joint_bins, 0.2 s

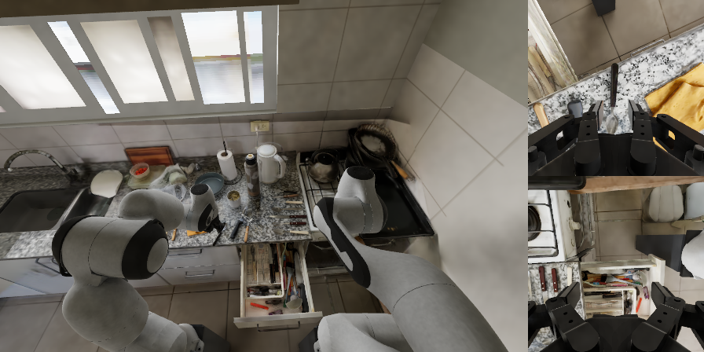R joints 0 -40 1 -154 0 112 44, 323 -302 499, -4 -2 -100, -100 -2 4, 85. L joints -19 8 8 -145 -1 153 146, 456 224 287, 1 1 -100, 34 94 1, 32. Camera -67 -49 1268, 67 3 -75, 1 -100 -3

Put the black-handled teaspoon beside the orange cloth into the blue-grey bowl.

128 128 128 128 128 128 128 255 128 130 128 130 129 127 131 96
